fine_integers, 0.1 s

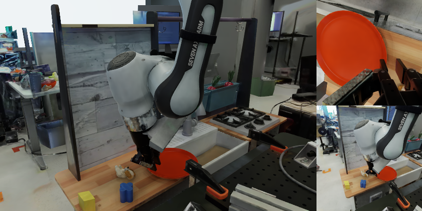R 525 113 68, 10 -33 -94, -33 88 -34, 22. Camera 47 459 454, 76 -57 -32, -60 -80 0
52513,11329,6825,-5319,30054,-5393,2160

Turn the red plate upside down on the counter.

53166,11049,5703,-5254,29835,-5474,2213
